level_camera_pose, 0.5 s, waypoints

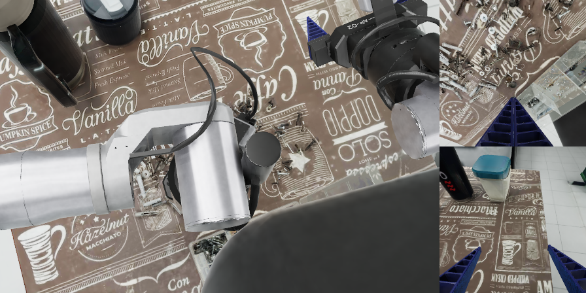R 182 768 359, -31 57 76, 92 -3 39, 103. L -19 827 67, 0 100 -4, 88 -1 -47, 3. Camera 896, 0 98 19, 100 0 0
R546692340469557576592497539103 L495707267500600496588499453003

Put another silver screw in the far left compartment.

L496706260501600493599498486000
